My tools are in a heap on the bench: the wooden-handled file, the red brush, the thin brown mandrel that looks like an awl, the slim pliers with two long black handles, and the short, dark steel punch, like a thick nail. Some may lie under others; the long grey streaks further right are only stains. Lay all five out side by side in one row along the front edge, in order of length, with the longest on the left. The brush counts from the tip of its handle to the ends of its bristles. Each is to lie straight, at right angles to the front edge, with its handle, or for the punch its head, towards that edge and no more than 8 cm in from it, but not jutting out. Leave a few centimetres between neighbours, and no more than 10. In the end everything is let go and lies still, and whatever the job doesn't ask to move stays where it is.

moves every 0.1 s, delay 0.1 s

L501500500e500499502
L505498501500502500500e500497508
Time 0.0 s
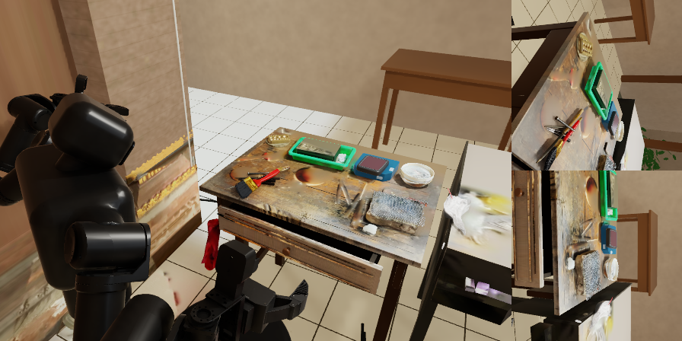C532 R512635375555526579583498444094e430676326 L390637556595525518519499402095e298665487

L511496503499504500500e500494516
L516494504499505501500e500490524
L521493505499506502500e501487530
L526492504498508502500e503483536
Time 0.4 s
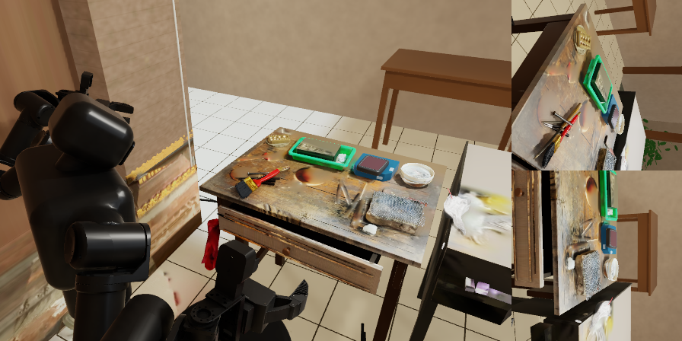C532 R512635375555526579583498444094e430676326 L395635557596527512513499401095e299661494

L531493504498509503500e506480541
L536493504498509504500e509476544
L540493502498510505500e513472547
L543495500498510507500e518468548
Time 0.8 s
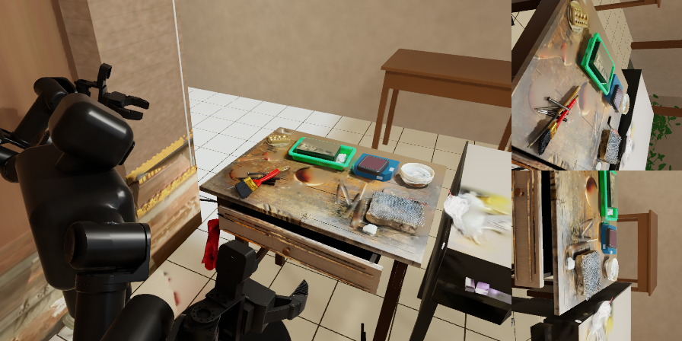C532 R512635375555526579583498444094e430676326 L409632558595532499501496400095e302652511

L546498497497510509500e523464548
L548500494498510510500e528460546
L549502493499510511500e533458542
L549506490499509512500e538456538
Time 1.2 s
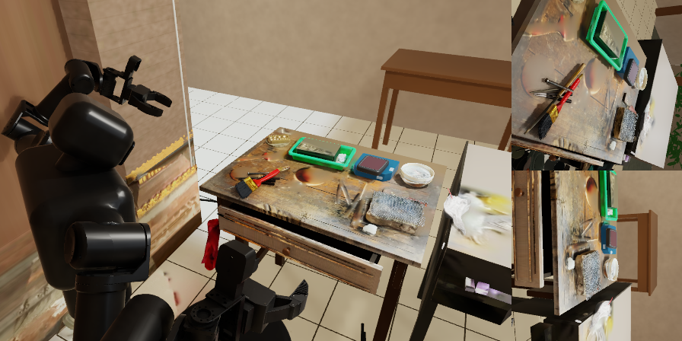C532 R512635375555526579583498444094e430676326 L428631556589543485487493401095e312637530

L549509488500508513500e542455533
L546512487501507515500e546455528
L544515486502506515500e549456522
L542515485504505515500e549458515
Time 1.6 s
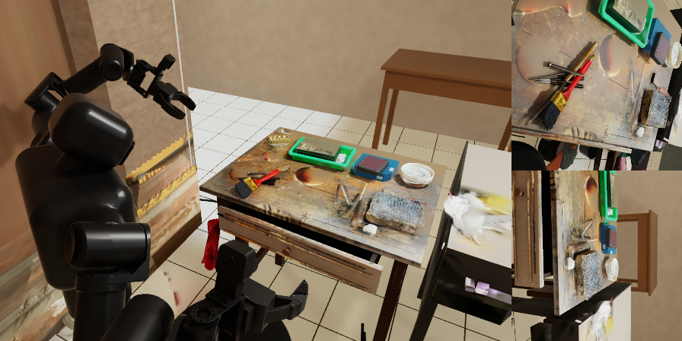C532 R512635375555526579583498444094e430676326 L448635551577560476477490403095e329619543

L537515486505503515500e549459509
L534514486505503513500e548463504
L530516488506502512500e545467499
L526515489507502512500e543470496
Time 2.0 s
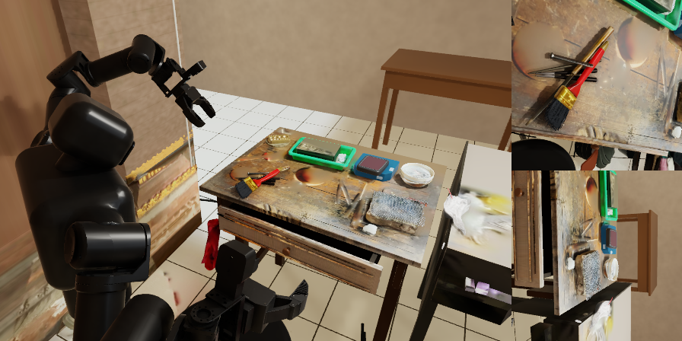C532 R512635375555526579583498444094e430676326 L463641545562575477474492404095e349603546

L522513490507501511500e540474493
L519512492506501509500e535479492
L515511494505501508500e529483491
L512509495505500506500e523486492
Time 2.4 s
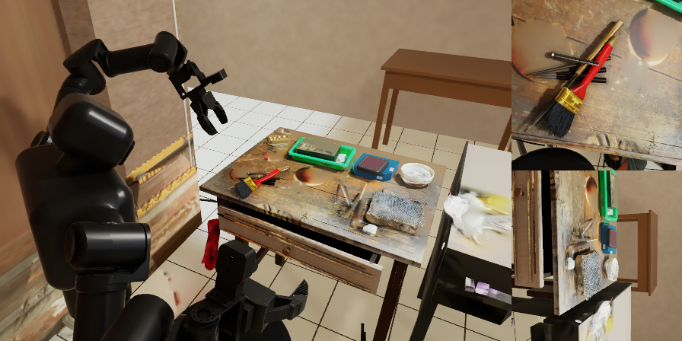C532 R512635375555526579583498444094e430676326 L472646540550585483472497404095e364593544

L508506497504500504500e516490494
L504503499e509495496
Le503498498
hold
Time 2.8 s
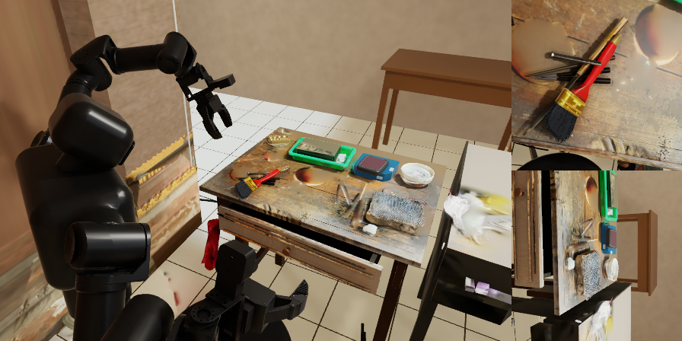C532 R512635375555526579583498444094e430676326 L474648539545588487472500404095e371590541

hold
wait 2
L504501500e501501501
L512507503498501496500e502508504
L522515506496502492500e500518509
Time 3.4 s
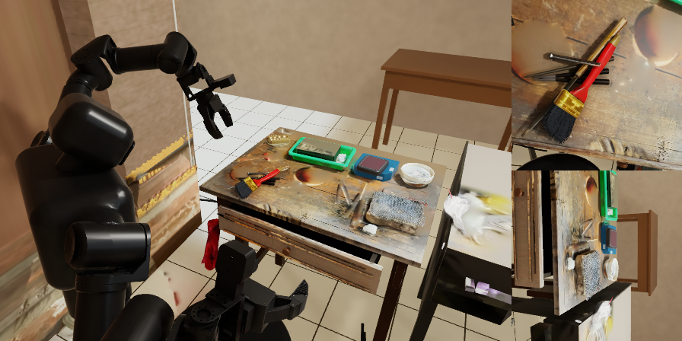C532 R512635375555526579583498444094e430676326 L476648539547587486472500404095e371591542

L525523510494503490500e499526512
L527528510493504488500e499532513
L525531512493504487500e496536513
L519534512493505487500e495537512
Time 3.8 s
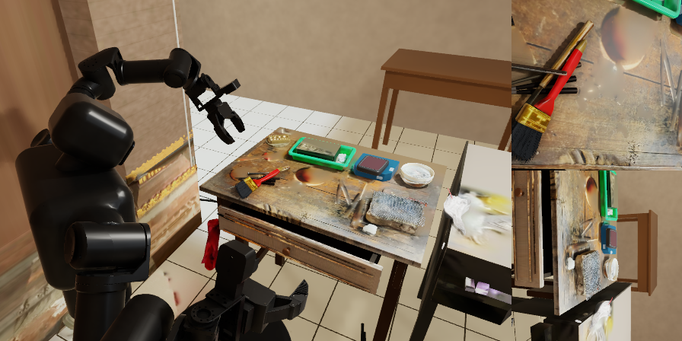C532 R512635375555526579583498444094e430676326 L488656543560577477467499406095e371600546

L512534512495505488500e493535510
L505533511496505490500e491533508
L501529507497504491500e492528505
L498523505498503493500e492521503
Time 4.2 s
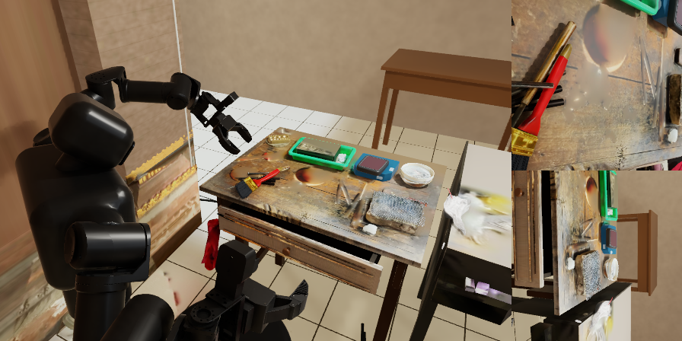C532 R512635375555526579583498444094e430676326 L493668548570563468459500409095e368613550

L496516503499502497500e495513502
L498507501e498505501
hold
hold
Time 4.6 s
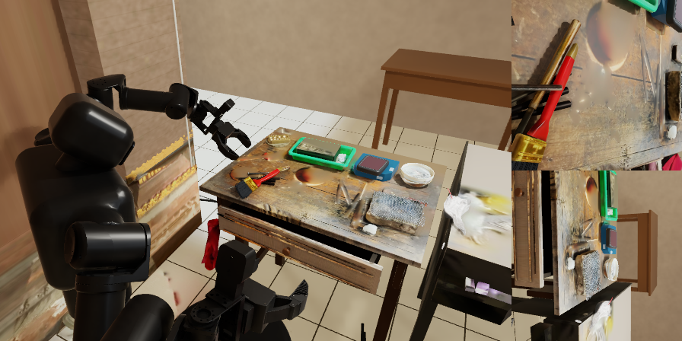C532 R512635375555526579583498444094e430676326 L492673549572560466457500410095e366618551

hold
hold
L504504498500500500460
L508508496500501500460
L510511494500501501460
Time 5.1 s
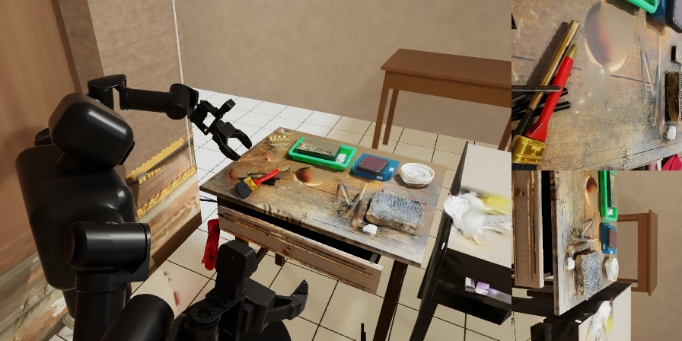C532 R512635375555526579583498444094e430676326 L493673548572560465457501410083e367618551

L510511495500501501460
L510511495500501500468
L509511495500501500479
L509512495500501501490
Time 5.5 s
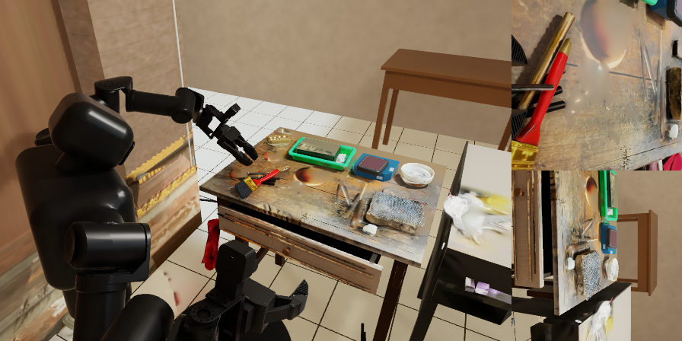C532 R512635375555526579583498444094e430676326 L497677546572560464455500411034e372620550

L510511495
L506508496
L506509497
L507511497
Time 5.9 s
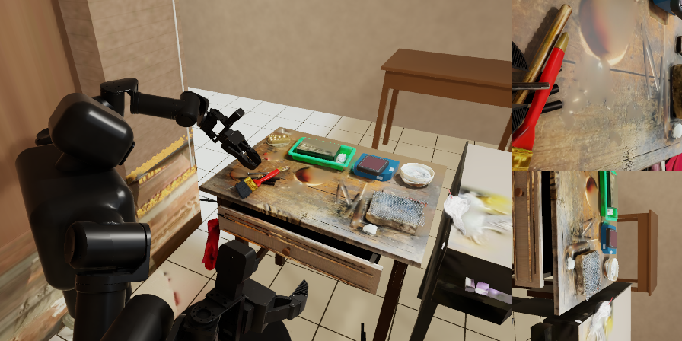C532 R512635375555526579583498444094e430676326 L501680544571560464454500411028e376621550

L506511496
L502512498500501501500
L501513500
L500512500
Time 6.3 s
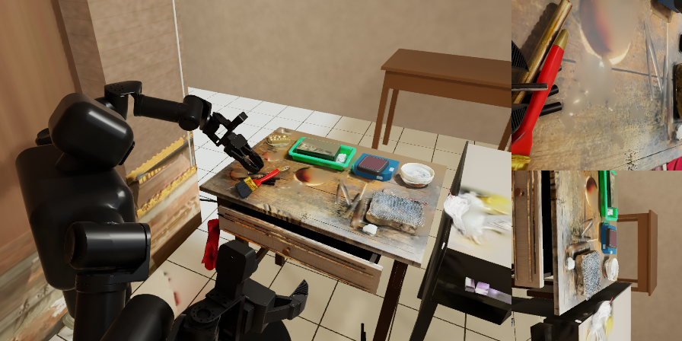C532 R512635375555526579583498444094e430676326 L503684543571560463454500411028e379622549

L499509500
L499506500
L499505500
L500504500500500500472
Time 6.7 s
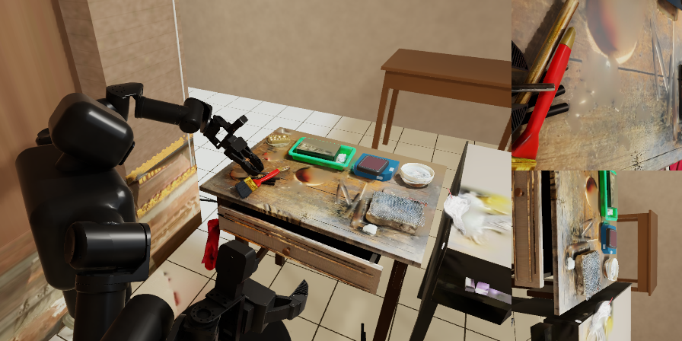C532 R512635375555526579583498444094e430676326 L503686543571560463454500411028e379623549

L500503500501500500472
L499502500501500501482
L499502499500500501490
L499502499500500500490
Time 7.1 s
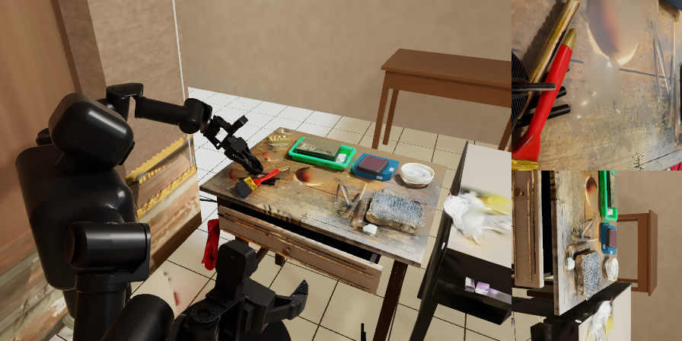C532 R512635375555526579583498444094e430676326 L503687544571561464454500411011e379624549

L499502499500500500490
L499494499
L499486499500499501490
L511475488501491502490
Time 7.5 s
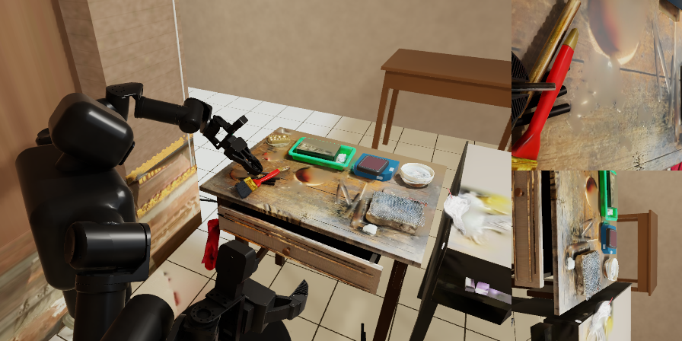C532 R512635375555526579583498444094e430676326 L502686543570561464454500411011e380622549

L522468476502484504490
L529463461502484505490
L532463460502484505490
L525471468502485504490
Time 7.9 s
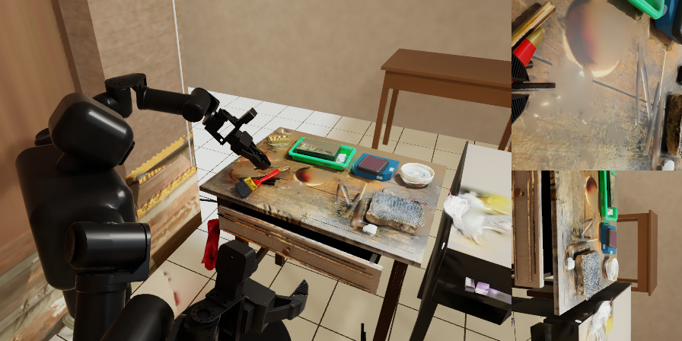C532 R512635375555526579583498444094e430676326 L511675535572567483477499403011e385615547

L518478478502486504490
L508490491501492502490
L504494496
L500500502
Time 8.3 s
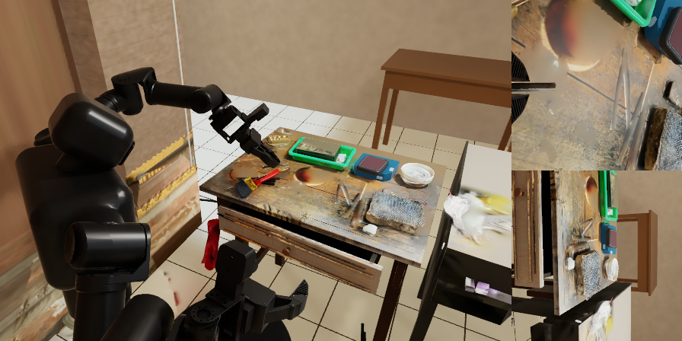C532 R512635375555526579583498444094e430676326 L518668527571570495492500400011e394611542

hold
hold
L502505498500496502490
L505509495500491503490
L507512491500490504490
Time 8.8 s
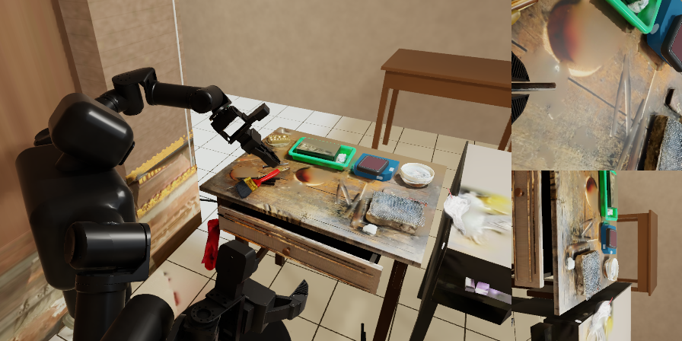C532 R512635375555526579583498444094e430676326 L518669527570571499498500400011e395611542

L506509493500492503490
L506508493500492502490
L506510494499490503490
L506512491499490504490
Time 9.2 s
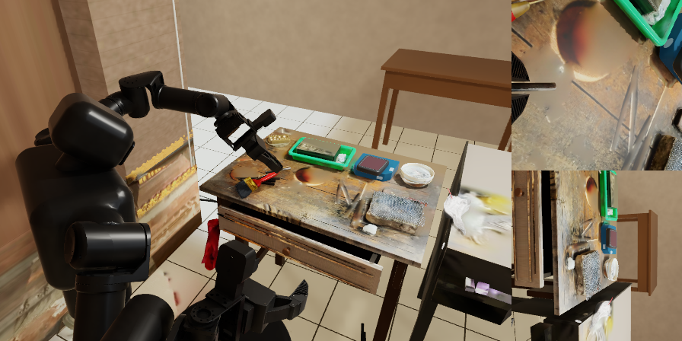C532 R512635375555526579583498444094e430676326 L520673524567574508512500401011e401612539

L506509494500492502490
L506509493499492502490
L506511493499490503490
L507511491499490503490
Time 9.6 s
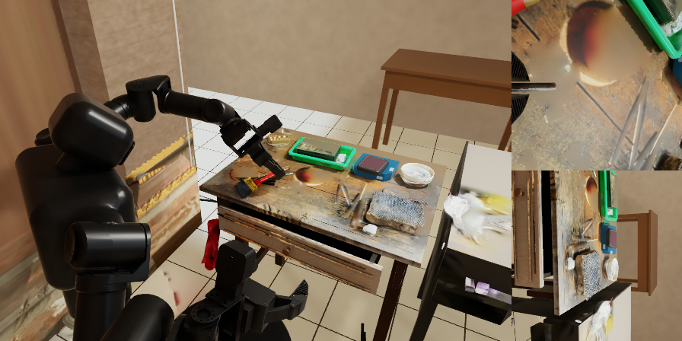C532 R512635375555526579583498444094e430676326 L523676522562577516525500403011e407614535

L505509493499492503490
L505510495499492503490
L506511495499490503490
L505514493498489503490
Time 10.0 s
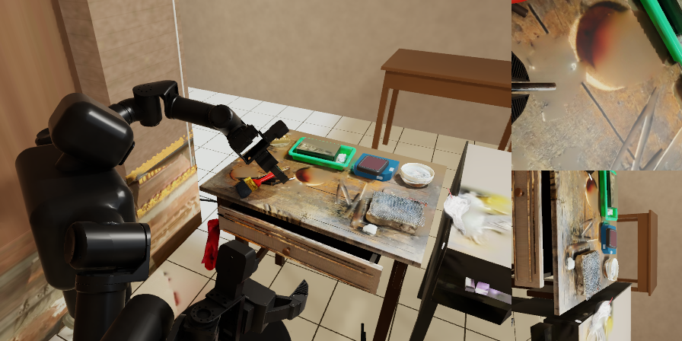C532 R512635375555526579583498444094e430676326 L525680520556580524538501408011e413617531

L504511494498492502490
L502512497499493502490
L501513499499492502490
L501516498498492502490
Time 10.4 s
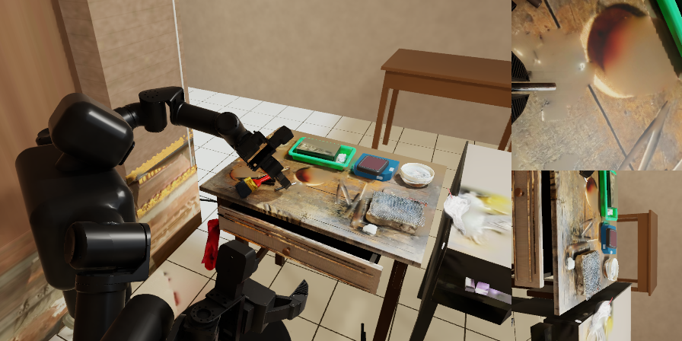C532 R512635375555526579583498444094e430676326 L526685518550582529550500413011e417620527

L500512499499494502490
L500511499
L500511500
L499508500500500500515
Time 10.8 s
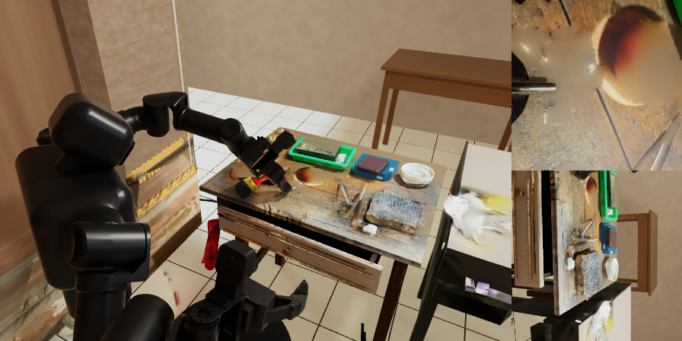C532 R512635375555526579583498444094e430676326 L527689518546583531555500417011e419623525

L499504500500500500515
L500501500500501500512
L500501500500501500505
hold
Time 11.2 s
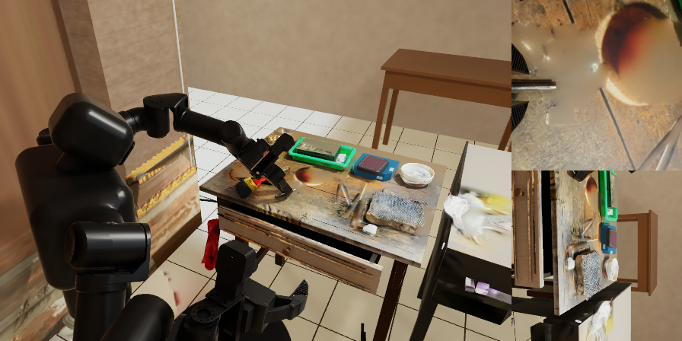C532 R512635375555526579583498444094e430676326 L527691517547583531555500417024e419623525

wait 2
L499491501
L499481500
L488468506500500500514
L475462513500500500514
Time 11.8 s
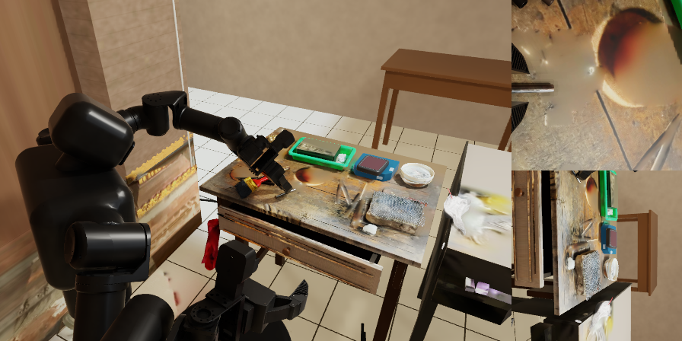C532 R512635375555526579583498444094e430676326 L525687518546583531555500417026e417621526

L465460521500500499529e465486531
L460462519500501499522e460487530
L457464519500500499532
L457463520500500499523
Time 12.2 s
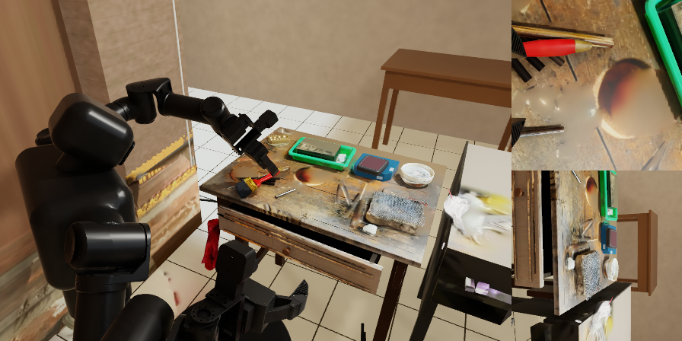C532 R512635375555526579583498444094e430676326 L510672527546583531556500417055e404615537

L458464520500501500522
L458463521501501499512
L466469517501501499506e463481510
L473475513e470482505
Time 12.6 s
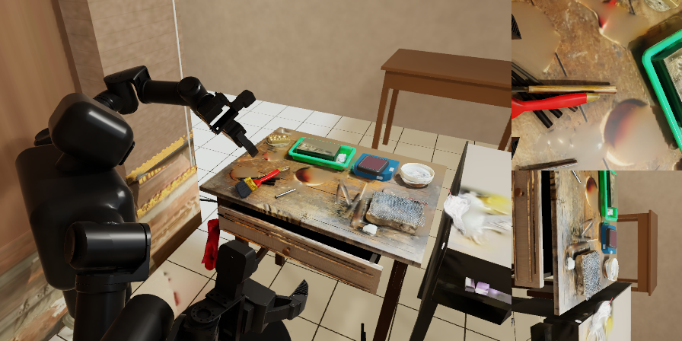C532 R512635375555526579583498444094e430676326 L493659535546583531555500417080e388610545

L485486507
L495495503
hold
hold
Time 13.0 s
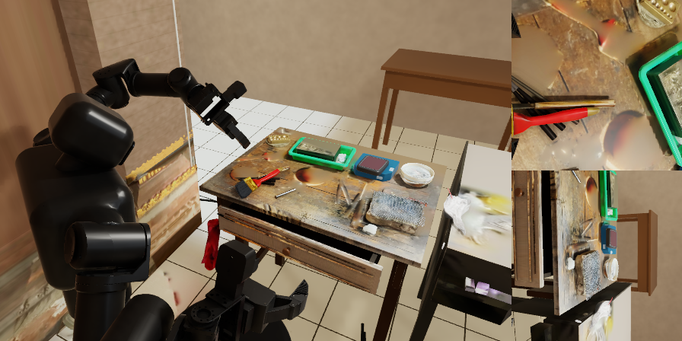C532 R512635375555526579583498444094e430676326 L488654538547583531555500417080e381606546

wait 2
R501499501e501499499
R503496503499499499500e503495496
R507491507497498497500e507490492
R510488512496497496500e511485488
R512484517495495495500e515479485
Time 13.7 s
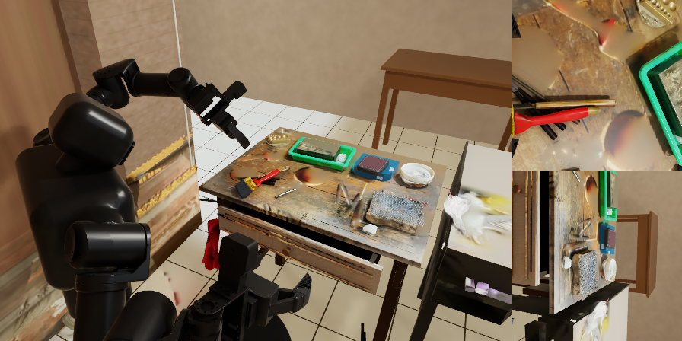C532 R514632377554527580583494445094e432673324 L488654538547583531555500416080e381606546

R514480522494494494500e518473483
R515477528495494494500e522468482
R516476535495493494500e526464484
R516474542496492494500e529459486
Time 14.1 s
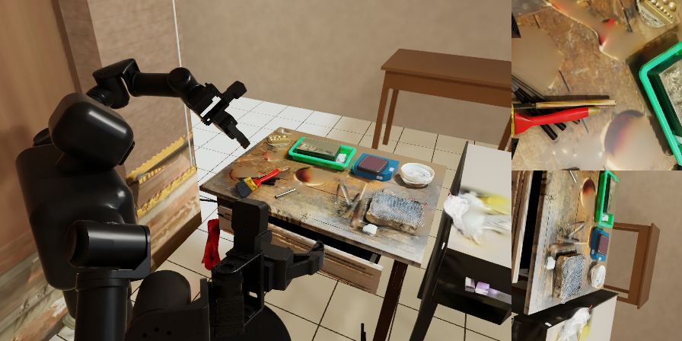C532 R520622388550527582586482453094e440662317 L488654538547583531555500416080e381606546

R514473550497491495500e532455489
R513475556498492497500e535452494
R512476563499492498500e538449500
R510479569500492500500e540448507
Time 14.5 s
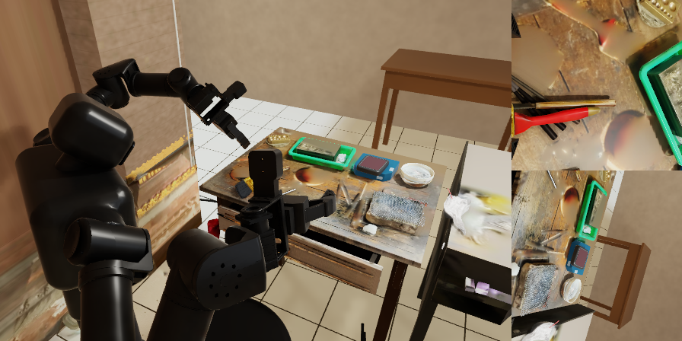C532 R526610409543526587590474464094e454643314 L488654538547583531555500416080e381606546

R508484573502494503500e541449514
R507490576502496505500e541450522
R507497579502497507500e542452530
R507505580502499510500e541456538
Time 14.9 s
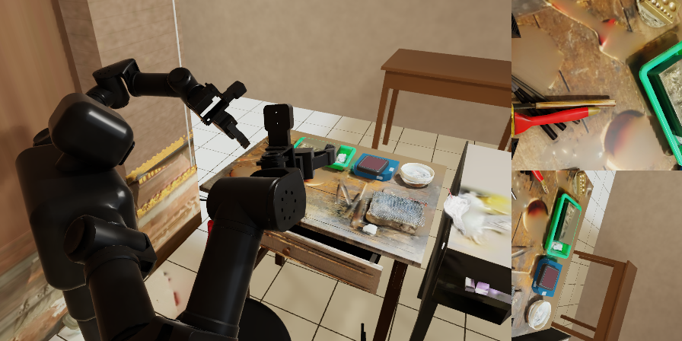C532 R529602440535524591593479470094e471622321 L488654538547583531555500416080e381606546

R507515579501503512500e539460546
R507524577499505513500e536465552
R506534574497507514500e533470558
R505543570495510515500e529477562
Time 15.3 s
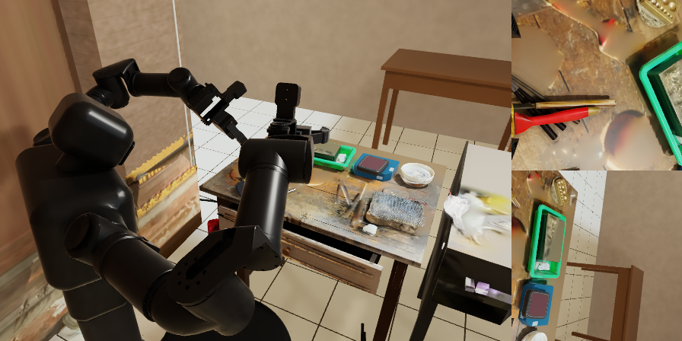C532 R531607473535528589593495465094e486607340 L488654538547583531555500416080e381606546

R502552564494512515500e524483564
R499559556492513514500e519489564
R496565547490514513500e514495563
R493566540489514511500e509499562
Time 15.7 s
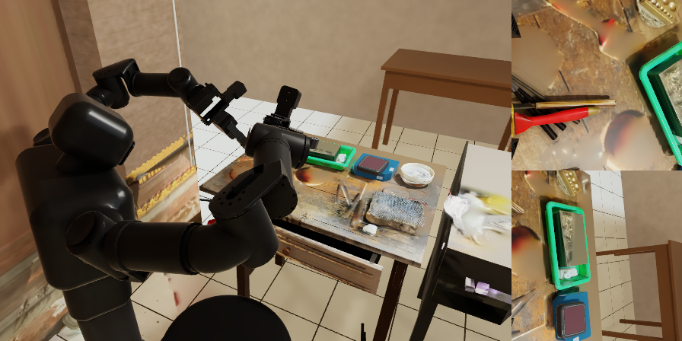C532 R532628498543544579585510448094e495600365 L488654538547583531555500416080e381606546

R489566531487514510500e505503559
R486564523487514509500e501506556
R483559517488513507500e498508550
R482555510488511506500e496509544
